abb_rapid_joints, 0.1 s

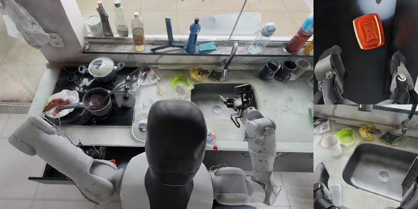R joints -82 -43 120 -131 -25 1 62, 456 -333 275, 92 29 -28, 30 -95 -1, 120. L joints -64 -44 133 -121 58 -3 27, 158 393 -35, 4 -40 -91, -100 -4 -2, 76. Camera -100 27 1103, 50 2 -87, 3 -100 -1
T_ROB_R: MoveAbsJ [-82.2,-42.5,119.6,-130.9,-25.3,1.0,62.3], vmax, fine, tool0;
T_ROB_R: g_MoveTo 120.2;
T_ROB_L: MoveAbsJ [-64.4,-43.9,132.9,-121.4,58.2,-2.5,26.7], vmax, fine, tool0;
T_ROB_L: g_MoveTo 75.7;

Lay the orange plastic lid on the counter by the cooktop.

T_ROB_L: MoveAbsJ [-60.9,-39.8,128.3,-126.7,54.1,2.6,10.6], vmax, fine, tool0;
T_ROB_L: g_MoveTo 97.1;
